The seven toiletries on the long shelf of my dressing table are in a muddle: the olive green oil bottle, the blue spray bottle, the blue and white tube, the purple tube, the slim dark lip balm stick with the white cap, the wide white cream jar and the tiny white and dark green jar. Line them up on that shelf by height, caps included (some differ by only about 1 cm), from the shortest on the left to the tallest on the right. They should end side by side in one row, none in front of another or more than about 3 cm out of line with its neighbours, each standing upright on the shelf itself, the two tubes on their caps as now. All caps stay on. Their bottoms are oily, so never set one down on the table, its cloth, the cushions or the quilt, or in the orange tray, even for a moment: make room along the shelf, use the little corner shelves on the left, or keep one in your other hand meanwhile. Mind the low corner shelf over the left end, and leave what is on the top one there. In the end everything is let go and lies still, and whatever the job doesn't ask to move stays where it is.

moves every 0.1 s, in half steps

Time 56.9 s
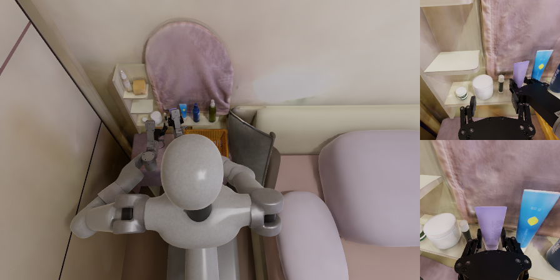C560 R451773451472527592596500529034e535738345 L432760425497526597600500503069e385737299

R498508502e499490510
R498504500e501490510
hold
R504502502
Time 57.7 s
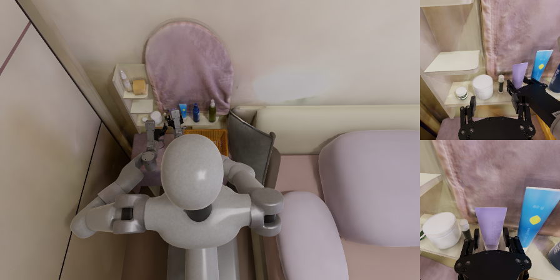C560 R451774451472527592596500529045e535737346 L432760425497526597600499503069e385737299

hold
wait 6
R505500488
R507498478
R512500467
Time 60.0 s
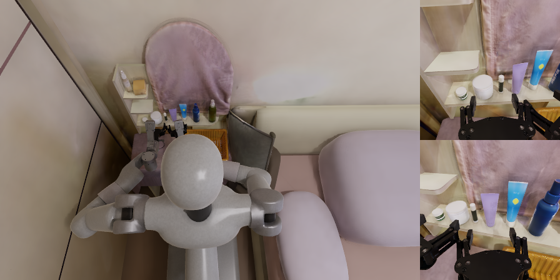C560 R457765429471526592595500530070e553742343 L432760425497526597600499503069e385737299

R529500488
R526502494
R520502493
R519500491
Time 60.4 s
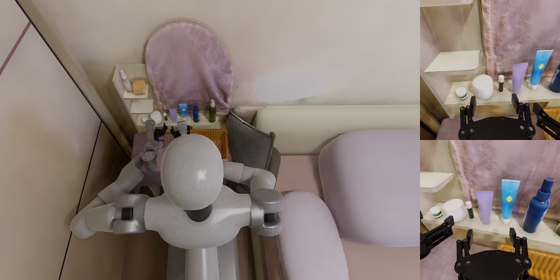C560 R462765427471526592595500530070e557743342 L432760425497526597600499503069e385737299

R521502491
R518502493
R516500495
R516500495
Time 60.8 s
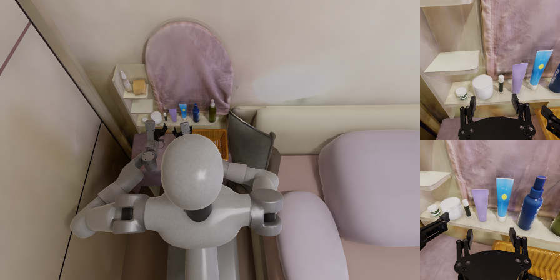C560 R465765426471526592595500530070e561743341 L432760425497526597600499503069e385737299

R517500493
R512500495
R506500498
hold
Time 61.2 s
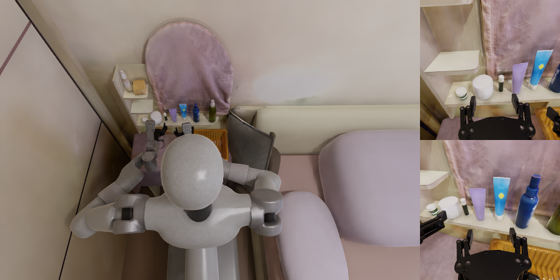C560 R467765425471526592595500530070e563743341 L432760425497526597600499503069e385737299

hold
hold
hold
hold
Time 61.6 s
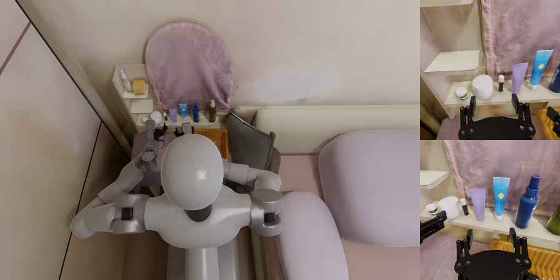C560 R467765425472526592596500530070e563743341 L432760425497526597600499503069e385737299

hold
hold
hold
hold
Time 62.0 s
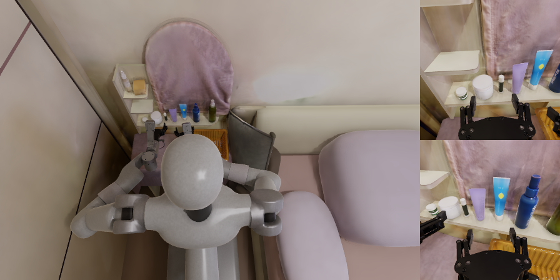C560 R467765425472526592596500530070e563743341 L432760425497526597600499503069e385737299

hold
hold
hold
hold
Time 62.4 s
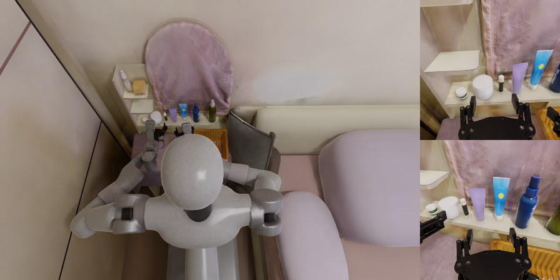C560 R467765425472526592596500530070e563743341 L432760425497526597600499503069e385737299

done
